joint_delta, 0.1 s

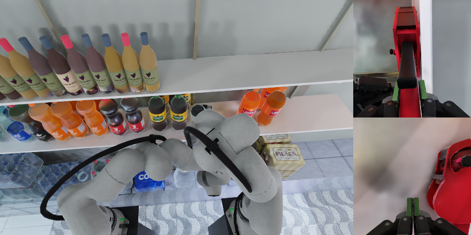R joints -112 -31 134 -137 9 167 40, 527 -226 39, 26 -24 -93, -34 -93 15, 0. L joints -48 68 -28 -93 137 86 -55, 427 -269 21, 98 -18 0, 0 0 -100, 25. Camera -126 -9 1116, 57 -3 -82, -8 -100 -2

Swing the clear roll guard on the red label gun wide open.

R523515489481495505502500 L500500500500500500500475
